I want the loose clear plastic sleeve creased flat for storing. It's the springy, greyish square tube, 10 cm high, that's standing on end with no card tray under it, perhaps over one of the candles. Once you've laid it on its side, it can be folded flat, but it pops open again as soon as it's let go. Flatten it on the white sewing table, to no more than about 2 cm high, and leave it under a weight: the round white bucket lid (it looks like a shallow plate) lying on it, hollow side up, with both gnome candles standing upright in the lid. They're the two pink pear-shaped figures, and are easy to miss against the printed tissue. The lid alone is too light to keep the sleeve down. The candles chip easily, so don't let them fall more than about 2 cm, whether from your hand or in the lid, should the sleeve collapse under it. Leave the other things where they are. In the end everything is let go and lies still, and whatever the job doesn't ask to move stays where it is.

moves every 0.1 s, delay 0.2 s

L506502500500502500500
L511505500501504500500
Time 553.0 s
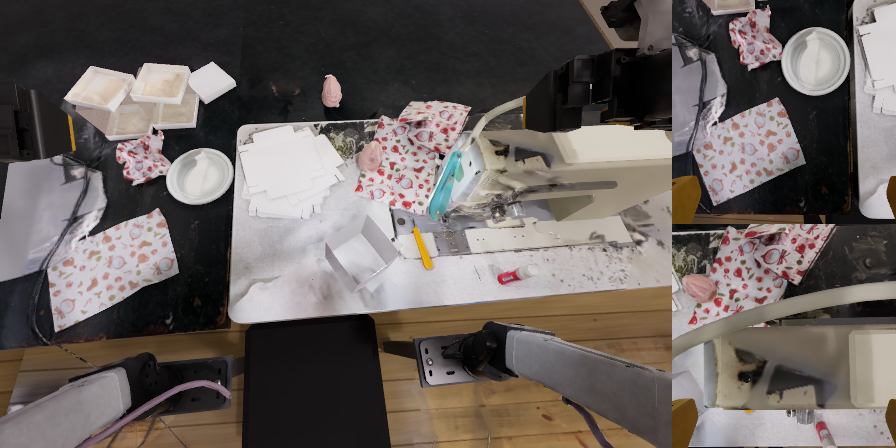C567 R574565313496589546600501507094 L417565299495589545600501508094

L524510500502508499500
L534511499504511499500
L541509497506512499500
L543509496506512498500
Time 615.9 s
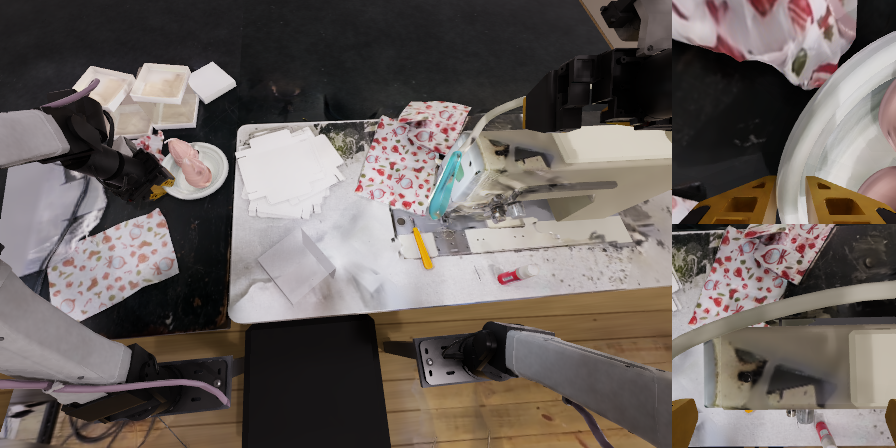C567 R574565313496589546600501507094 L411641329516596525569471566013

L501502499
L501502499
L501502498
L500502498
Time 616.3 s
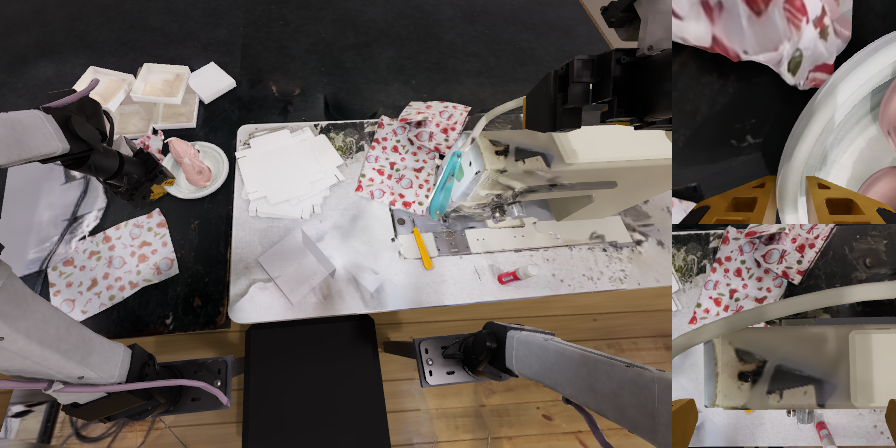C567 R574565313496589546600501507094 L412641329517595525569470566013

L501502498
L501502498
L501499498
L501495498
L501487492499501500490
L502478488499502500490
L503467480500504500490
L504462473501506500490
L506461463501509500490
L506462457501510500490
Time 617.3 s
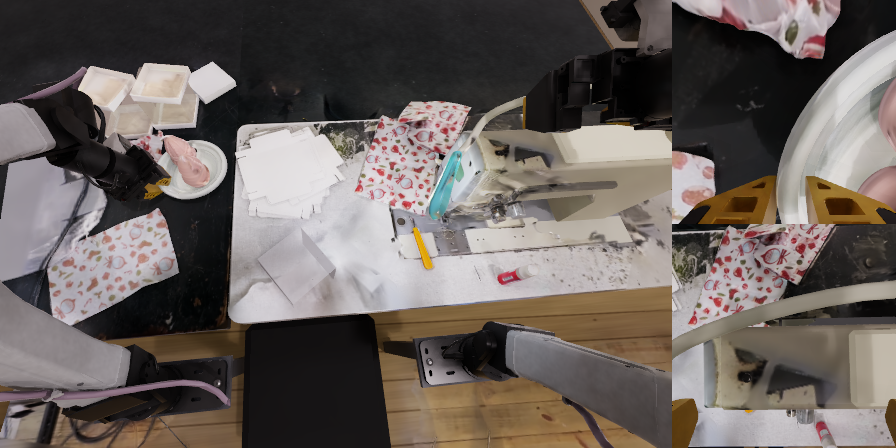C567 R574565313496589546600501507094 L413633324518596524570471566013

L507465453500511501490
L508466453500511501490
L513473459500511500490
L515479464501511500490
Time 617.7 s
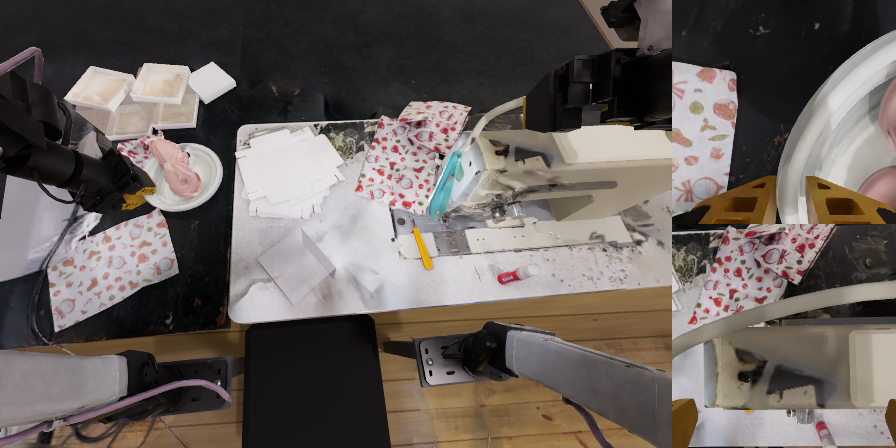C567 R574565313496589546600501507094 L417619311520595523575470559013

L515487470500509500490
L520491470498509499490
L525492471498509499490
L529493472497510499490
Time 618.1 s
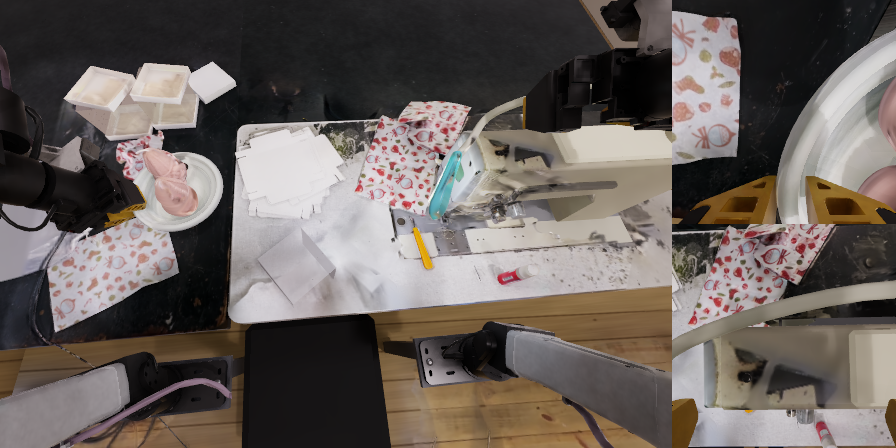C567 R574565313496589546600501507094 L421610299521595523580470552013

L531494472498510499490
L531496471498510499490
L529499471497508499490
L529503471496507499490
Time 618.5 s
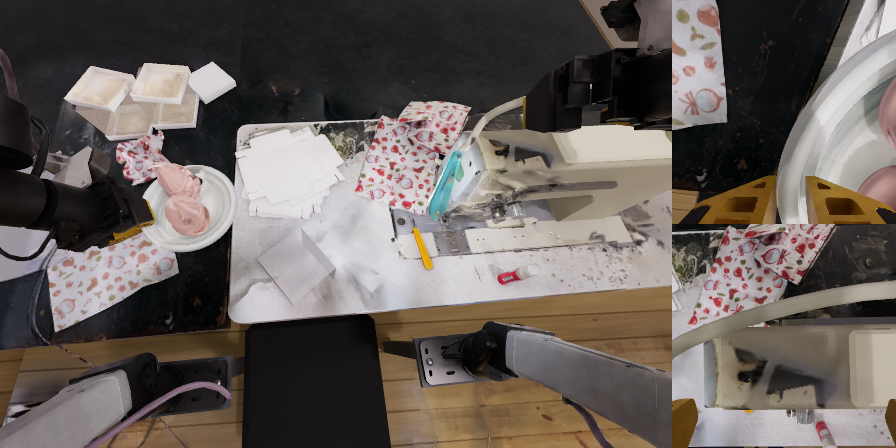C567 R574565313496589546600501507094 L430605290523595522585470543013

L530508471495506499490
L528510471494505499490
L526513471495504500490
L524516472495503501490
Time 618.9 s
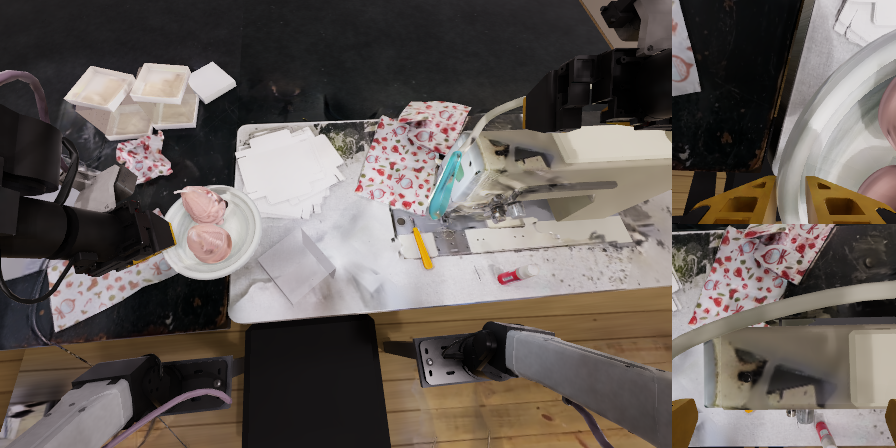C567 R574565313496589546600501507094 L441604281526594521589468533013

L522518474495502502490
L512514483495499502490
L508513487495498503490
L507512489496499503490
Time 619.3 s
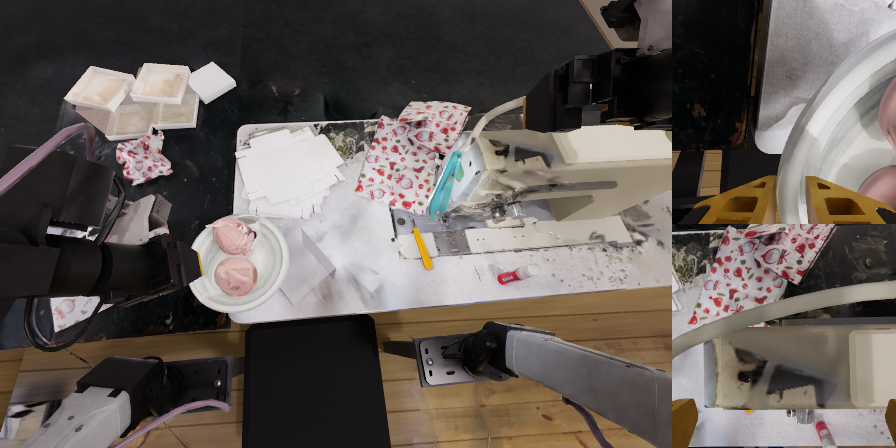C567 R574565313496589546600501507094 L451607272529594518591467526013

L507513489496500503490
L505511491497499504490
L503510493497498504490
L501509495497498504490
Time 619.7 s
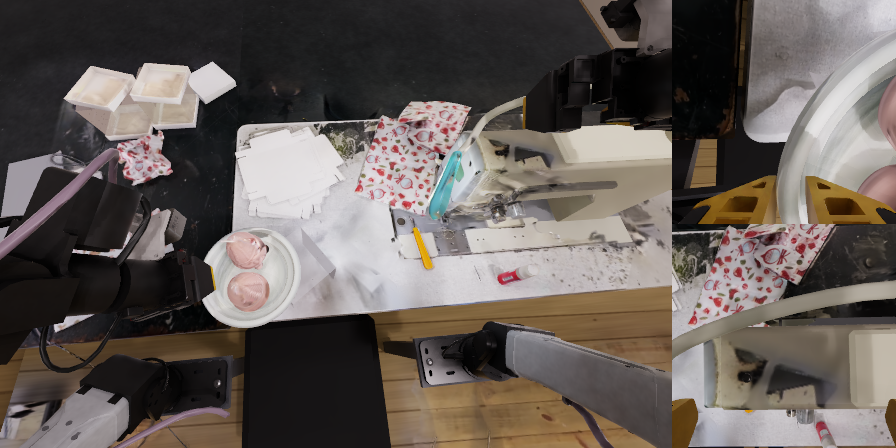C567 R574565313496589546600501507094 L455609268530594516591467524013

L500509497497498504490
L500509497497499504490
L500510496498499504490
L501510496498499504490
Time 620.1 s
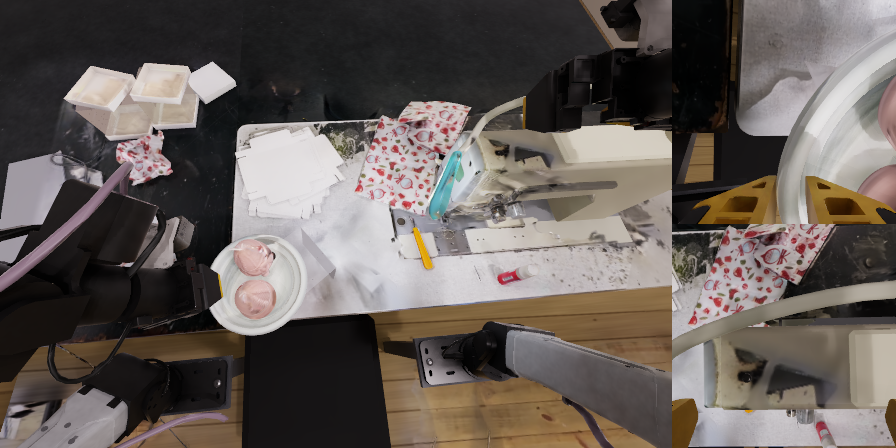C567 R574565313496589546600501507094 L457610265530594515591467523013

L499508498498499505490
L496507500498498505490
L494507502498498505490
L494506502498498505490
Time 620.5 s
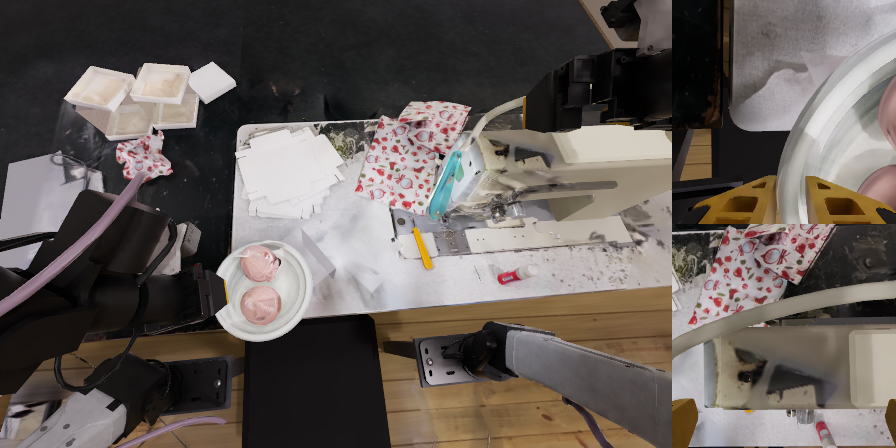C567 R574565313496589546600501507094 L459611264531594515592467522013

L495506502498499504490
L495506502498499504490
L495506501498499504490
L496505501499499503490
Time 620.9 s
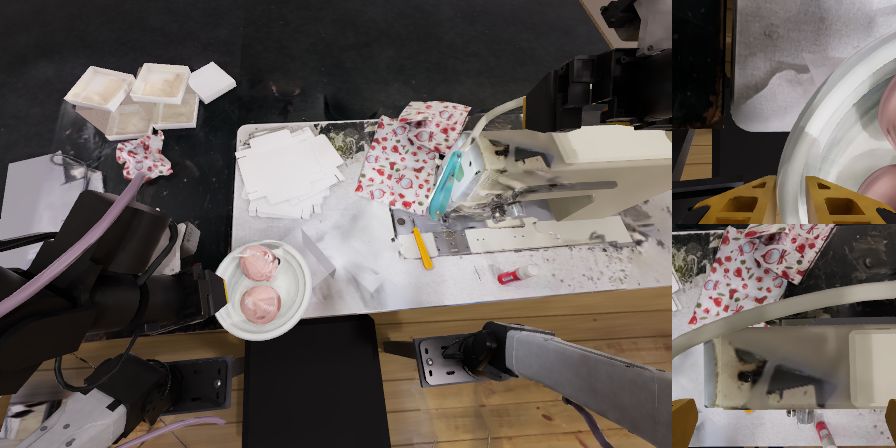C567 R574565313496589546600501507094 L459611264530594515592467523013

L497503501
L499502500
hold
hold
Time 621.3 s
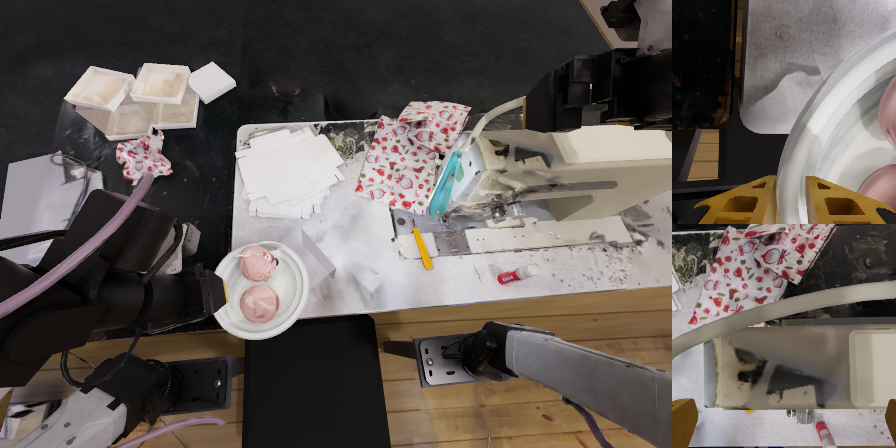C567 R574565313496589546600501507094 L458612264527595514592471524013

hold
L503503502
L505506505
L512510510
L518512513
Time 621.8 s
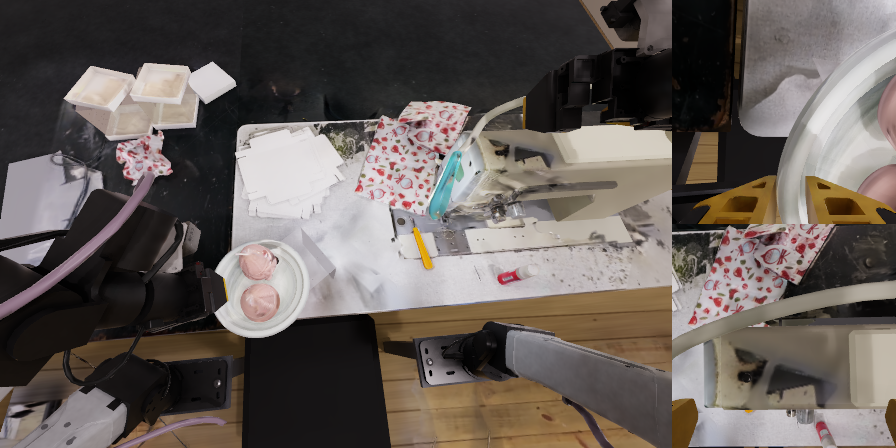C567 R574565313496589546600501507094 L458613265527595515592470524013

L523512517
L525511519
L526511521
L526511523
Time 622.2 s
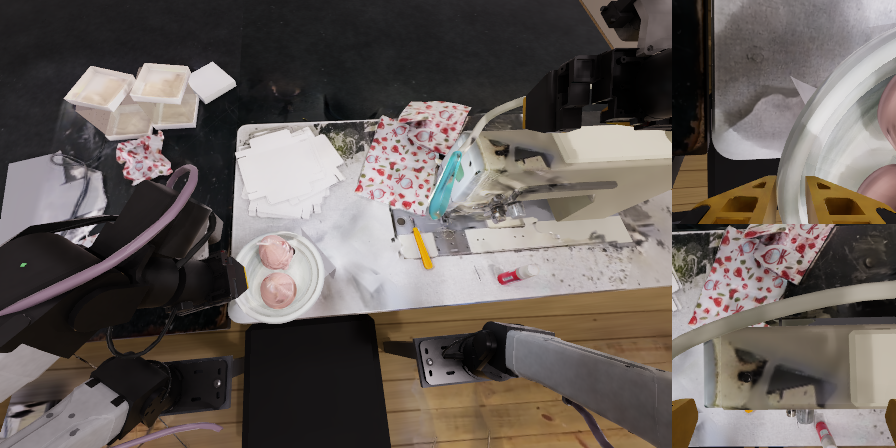C567 R574565313496589546600501507094 L465617271528595515592469523013

L525514523
L524516523
L521518520
L518517518
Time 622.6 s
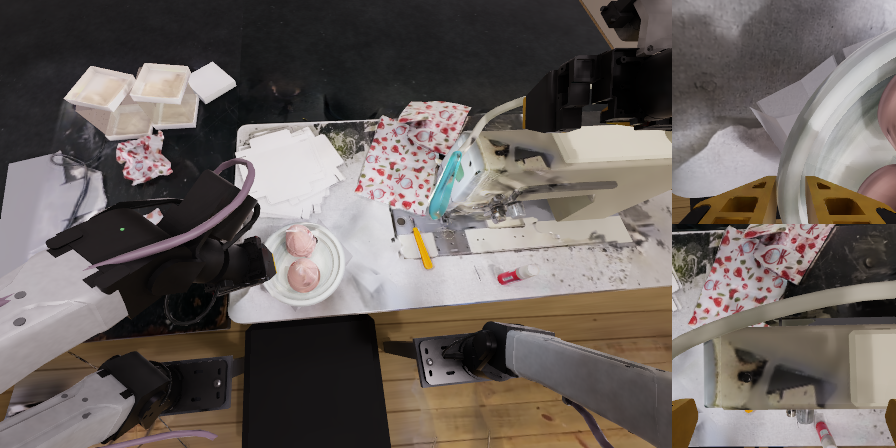C567 R574565313496589546600501507094 L474623278528595513592470523013

L514512515
L510511512
L508510509
L507510507
